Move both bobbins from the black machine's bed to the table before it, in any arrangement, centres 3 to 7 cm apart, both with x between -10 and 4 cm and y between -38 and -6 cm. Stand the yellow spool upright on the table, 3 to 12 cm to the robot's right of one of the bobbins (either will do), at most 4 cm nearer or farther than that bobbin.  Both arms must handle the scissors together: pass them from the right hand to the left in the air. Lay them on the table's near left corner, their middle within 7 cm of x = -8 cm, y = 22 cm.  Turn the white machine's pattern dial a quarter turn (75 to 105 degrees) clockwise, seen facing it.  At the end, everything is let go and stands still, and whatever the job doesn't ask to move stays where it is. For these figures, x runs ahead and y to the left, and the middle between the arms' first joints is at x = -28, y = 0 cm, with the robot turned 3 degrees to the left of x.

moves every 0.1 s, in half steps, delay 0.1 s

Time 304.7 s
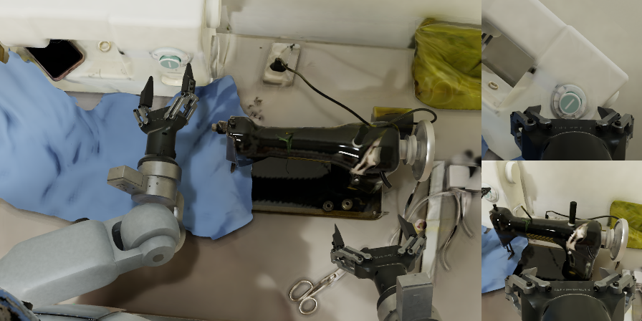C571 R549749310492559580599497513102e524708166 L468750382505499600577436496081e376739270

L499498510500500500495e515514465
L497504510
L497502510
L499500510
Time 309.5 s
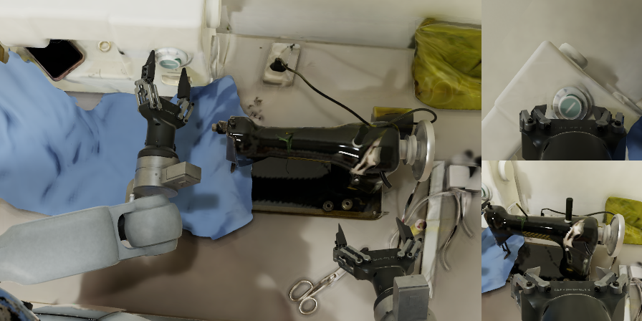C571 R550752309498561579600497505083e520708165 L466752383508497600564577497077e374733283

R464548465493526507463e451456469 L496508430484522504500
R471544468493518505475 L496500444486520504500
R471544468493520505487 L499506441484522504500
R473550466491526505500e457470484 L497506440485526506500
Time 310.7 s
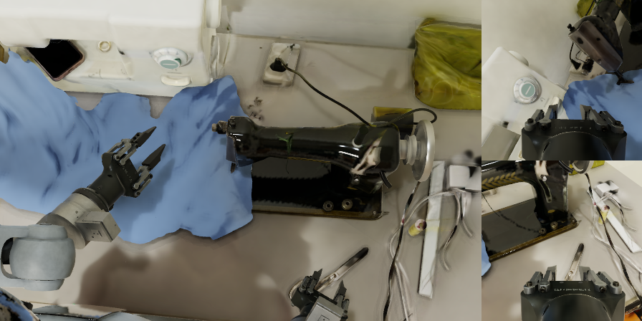C571 R539780289534577555584501446038e497701160 L462763349555537575535572439038e336702288

R487536494491530505500e518542524 L495510468481528509500
R490522499494516503500 L496502484491518505500
R492518503497514505500 L496502486490516503500
R497520496492520503500e503534524 L497508482486518504500
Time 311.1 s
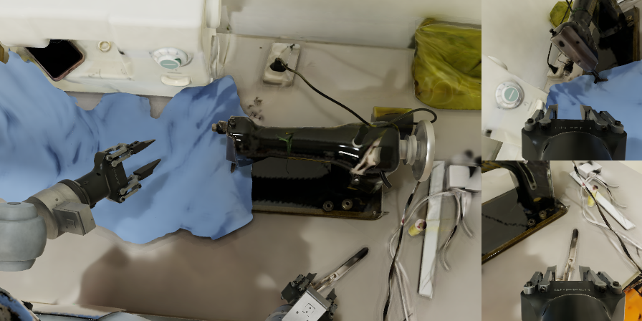C571 R537787287541581542572500431038e498709165 L461766342566549557518564425038e329689289

R494518501494518503500e512536525 L495504491489516506500
R495510505498510502500 L495506493492512503500e495472507
R496512501498508502500 L493504495492512503500
R498514500496510503500e524520515 L493508491491514505500
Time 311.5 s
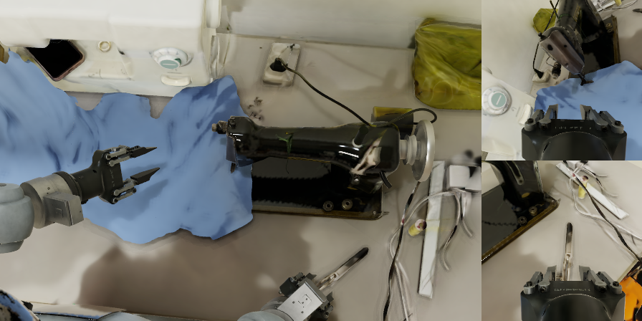C571 R537789287543583535565499424038e499714169 L461766338570555546507558419038e327684289

R498514500496510503500e539524515 L495506495491514505500
R499510504498506500500 L495508495491514505500
R496510503 L494504501494508503500
R498506500e527508504 L495502505
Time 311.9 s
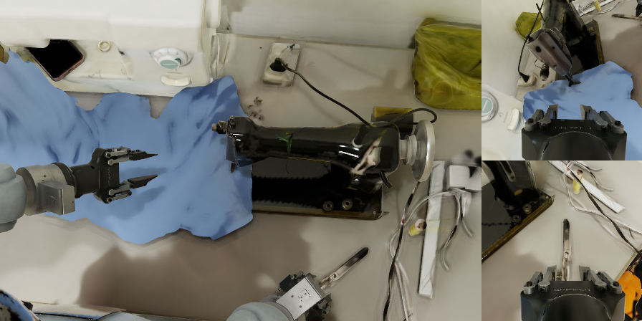C571 R536792287544584531560498420038e503717171 L461767337572559536498553415038e326680290

Re529504502 L496502503
hold
hold
hold
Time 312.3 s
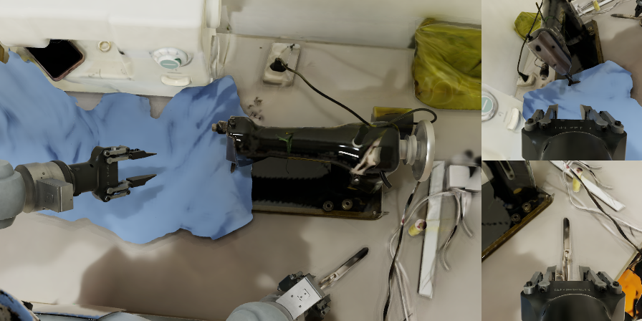C571 R536792287544584531560498420037e506717171 L460767337572559535498553415038e326680290

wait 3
R500504502
R500510502500502500500
R500512502e544510510
R500508502e560510509
R503506504500500498500
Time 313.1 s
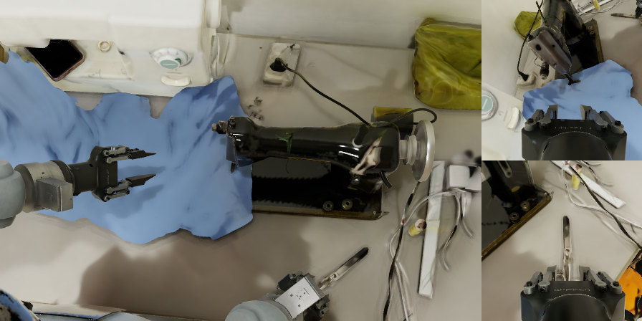C571 R537794287544584531559498419037e510718172 L460767337572559535498553415038e326680290

R501510504
R500512502e548506513
R500510500e560504511
R502508502
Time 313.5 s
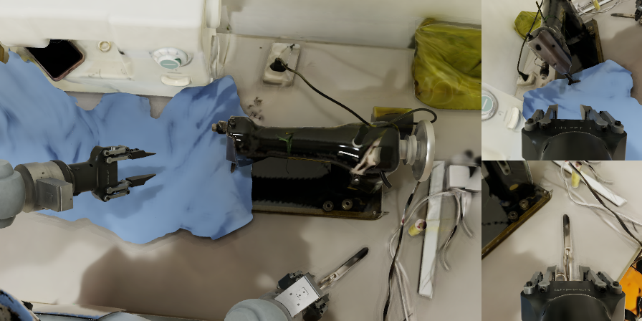C571 R537796287545584530558498419037e517719174 L460767337572559535498553415038e326680290

R500508500
R500508500e525502508
R500508500e532502509
R500500500
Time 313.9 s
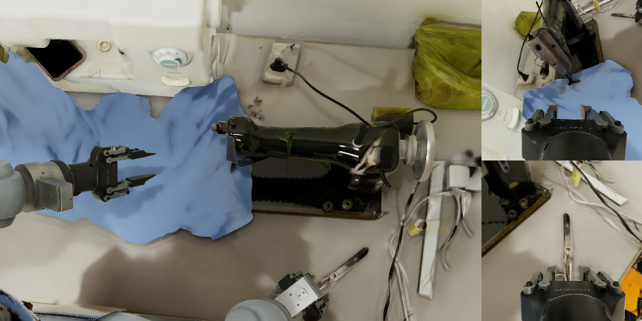C571 R537797287545584531558498419037e522720175 L460767337572559535498553415038e326680290

R500500500
hold
R500498500
hold
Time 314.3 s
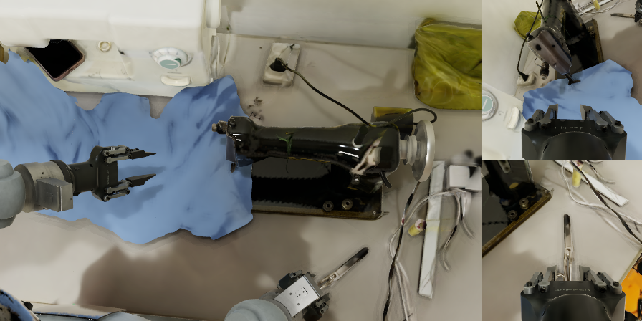C571 R537797288545584530558498419037e524720175 L460767337572559535498553415038e326680290

hold
R500498500500500500462
R500498500500500500462
R500500500502500500474
R500498500502500500485
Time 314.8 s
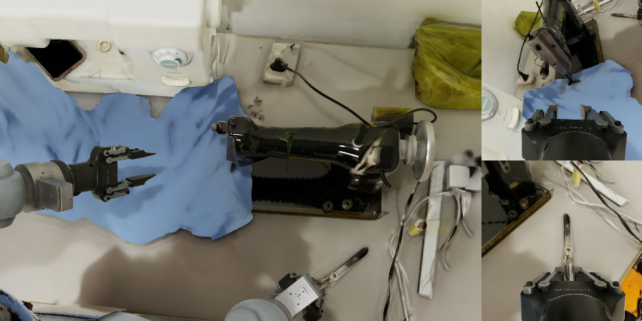C571 R537797288545584531559499419015e524720175 L460767337572559535498553415038e326680290

R500500498500500500485
R500500500500500500485
R499486504
R499476504
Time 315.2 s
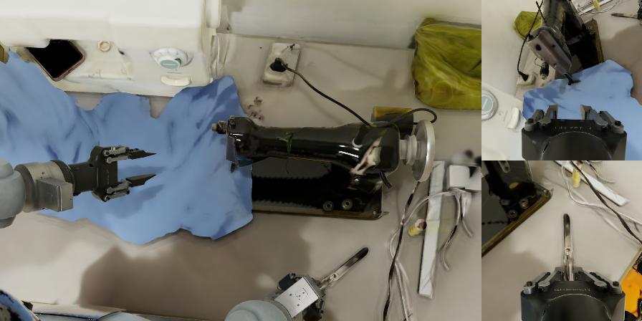C571 R537796287545584530559498419015e523720175 L460767337572559535498553415038e326680290

R496458515
R493448521
R493464519
R496488511
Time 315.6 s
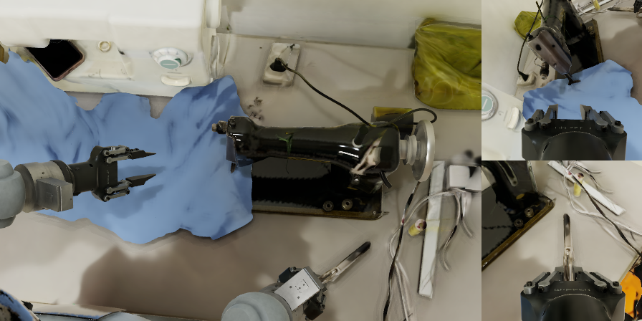C571 R536788290545584531559498419015e523721176 L460767337572559535498553415038e326680290

hold
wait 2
R479498507500484500490 L501502496494506503500
R460496514500468500490 L503504492488514504500
R444494518500462500490 L505500495490518503500
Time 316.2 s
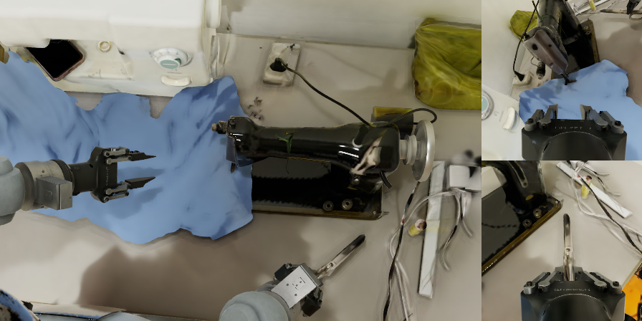C571 R532788292541584536567499426015e526720177 L460768335573562529493549413038e327679291

R434494522500462500490 L505502495491516505500
R456496515500476500490 L506500497494510503500
R456494515500478500490 L506500497494510501500
R440490521500468500490 L506504489490514503500
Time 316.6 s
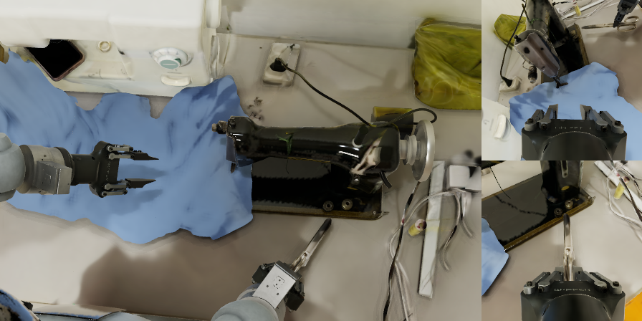C571 R523787295534584542580498440015e532719177 L461768334573565519484544412038e328678293

R454492517500476502490 L506502497494510503500
R456492517502478500490 L505502495494510503500
R440490519502468500490e552508539 L506506485490514503500
R453494513500476500490e554506539 L507502493494510501500
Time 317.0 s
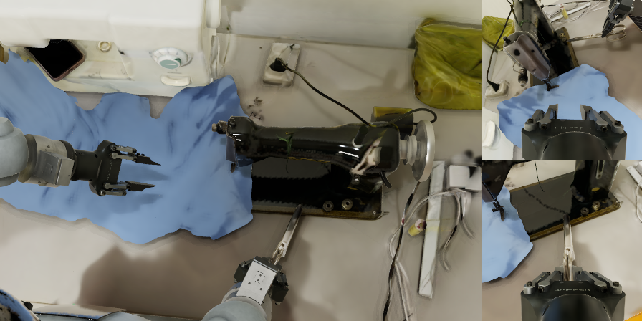C571 R510786299523584549591499459015e538720182 L461769331573568507474537411038e330677296

R458490514500474498490 L505504491494510503500
R440490517500466500490 L508508483490516503500
R436488518502462502490e561504556 L511508480488518504500
R442488517502462500490e572500566 L508512483489516506500
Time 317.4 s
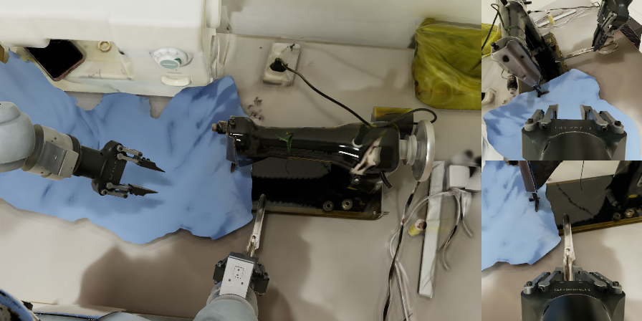C571 R499784301512584552598498480015e548721190 L462770328571570495464531412038e333678300

R450486515502460500490 L507510481489516506500
R449486514500460500490 L507510481489518506500
R457488512500462498490 L507510481488518504500
R459488512502462500490e568482577 L507510481488516504500
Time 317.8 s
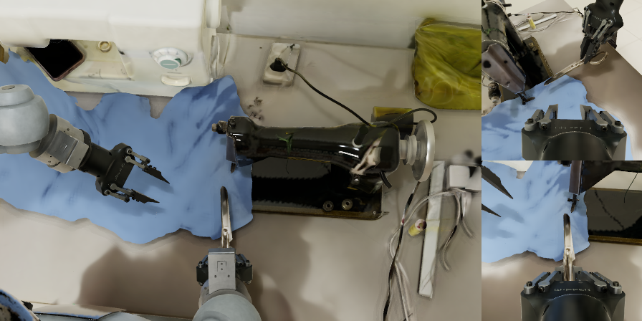C571 R489782304497585553600498509015e561720203 L464772323567571480452522415038e338678306

R465490509502462500490e583468595 L505512481489516506500
R469490511502462500490 L509510480489518506500
R471490510502460500490 L509510480489518506500
R473492508502460498490e564448604 L507512481489516506500
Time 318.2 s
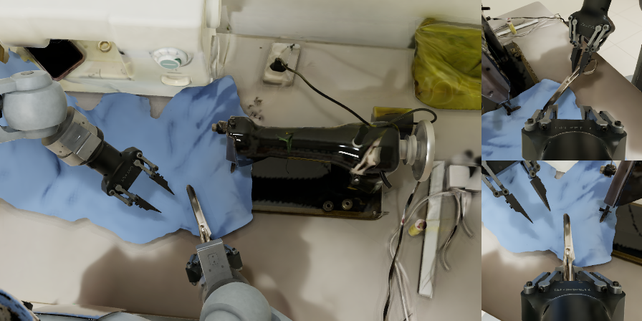C571 R480781305481584551593499536015e573713220 L465773318561571465441512420038e345680312

R479494509502462498490e558444603 L505512481488516504500
R481494509502462498490 L507510481488518504500
R487496508502462498490 L508512483489518506500
R487498508502462498490 L508510483489516506500
